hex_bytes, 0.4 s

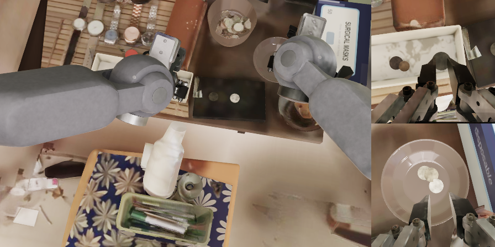R 227 903 415, 12 91 40, 96 0 -29, 25. L -26 883 366, 14 91 40, 93 2 -37, 15. Camera 950, 0 95 30, 100 0 0

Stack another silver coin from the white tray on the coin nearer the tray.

7FF800802800800800B4A7F2B778537EB7F3810FF6
